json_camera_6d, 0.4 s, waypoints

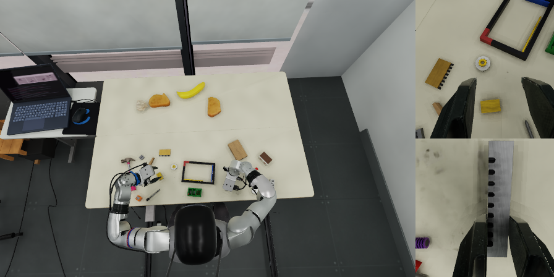R 117 208 1070, -5 50 86, -94 -32 13, 18. L -235 162 967, 65 -11 76, 43 87 -24, 42. Camera 1104, 0 -35 -94
{"right": {"position": [0.117, 0.208, 1.070], "rotation": [-0.341, 0.804, -0.487, -0.939, -0.321, 0.127], "gripper": 0.018}, "left": {"position": [-0.235, 0.162, 0.967], "rotation": [0.631, -0.479, -0.610, 0.430, 0.871, -0.239], "gripper": 0.042}}

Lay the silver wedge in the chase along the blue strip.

{"right": {"position": [0.068, 0.183, 1.043], "rotation": [-0.277, 0.813, -0.513, -0.926, -0.368, -0.084], "gripper": 0.004}, "left": {"position": [-0.219, 0.160, 0.968], "rotation": [0.691, -0.249, -0.679, 0.262, 0.961, -0.086], "gripper": 0.040}}
